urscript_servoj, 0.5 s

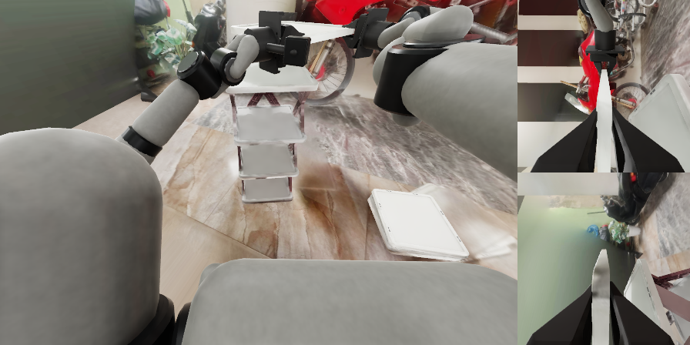R joints -86 -20 107 -55 11 72 2, 725 -185 664, 88 47 0, 0 1 -100, 16. L joints -35 39 -18 -128 -24 -5 -31, 564 -24 666, 58 -81 -1, -1 0 -100, 16. Torso joints 16. Base. Camera 64 58 738, 70 2 -71, 2 -100 -1
servoj([-1.4983, -0.3451, 1.8648, -0.9515, 0.1892, 1.2605, 0.0279]) # right
rq_move(210) # right
servoj([-0.6190, 0.6802, -0.3100, -2.2266, -0.4120, -0.0907, -0.5450]) # left
rq_move(210) # left
set_torso([0.016])
set_base([0.000, 0.000, 0.0000])

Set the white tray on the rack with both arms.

servoj([-1.5045, -0.4318, 1.8874, -0.9632, 0.0665, 1.2659, -0.0789]) # right
rq_move(255) # right
servoj([-0.4829, 0.8292, -0.1943, -2.3643, -0.3702, -0.0451, -0.5079]) # left
rq_move(255) # left
set_base([0.000, 0.000, 0.0012])
